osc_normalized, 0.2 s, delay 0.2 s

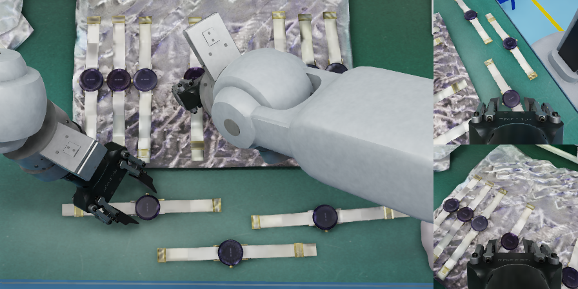R 598 28 38, 40 25 -88, 54 -84 1, 48. L 416 99 22, -23 -41 -88, -88 47 0, 47. Camera 309 -8 855, 23 1 -97, 1 -100 -1

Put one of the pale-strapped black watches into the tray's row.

[-0.003, -0.003, -0.010, 0.000, 0.000, 0.000, 0.11, -0.004, 0.001, -0.004, 0.000, 0.000, 0.000, 0.11]
